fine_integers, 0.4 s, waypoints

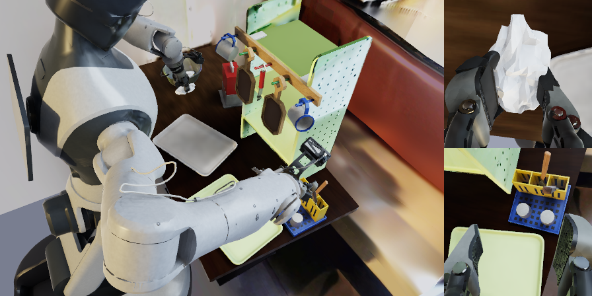R 399 -363 315, 69 36 -63, 27 -93 -23, 65. L 368 360 120, 23 4 -97, 14 -99 -1, 30. Camera -40 -735 1077, 31 57 -76, 88 -47 0
39945,-36266,31458,-25680,-2209,-11275,6539,36777,35955,11958,-30895,-2108,-3596,3015

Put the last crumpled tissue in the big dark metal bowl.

39923,-36251,31451,-25673,-2206,-11270,6592,41147,48614,12574,-29801,-7413,-3340,0
